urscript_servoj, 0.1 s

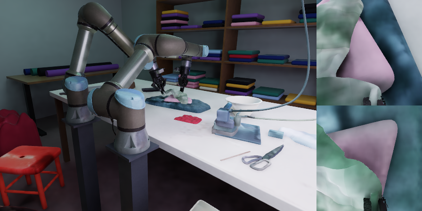R joints 103 -34 39 -80 -90 92, 721 69 94, -25 -5 -97, 95 19 -26, 9. L joints 75 -71 115 -153 -103 -97, 591 145 91, 22 -30 -93, -95 13 -27, 9. Camera -490 -863 432, 69 67 -29, 70 -72 0
servoj([1.7957, -0.5884, 0.6800, -1.4039, -1.5720, 1.6090]) # right
rq_move(229) # right
servoj([1.3033, -1.2375, 2.0134, -2.6677, -1.7974, -1.6926]) # left
rq_move(230) # left

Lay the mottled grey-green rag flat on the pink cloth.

servoj([1.7994, -0.5530, 0.6520, -1.4103, -1.5683, 1.6127]) # right
rq_move(255) # right
servoj([1.3115, -1.2192, 1.9989, -2.6688, -1.8025, -1.6775]) # left
rq_move(255) # left
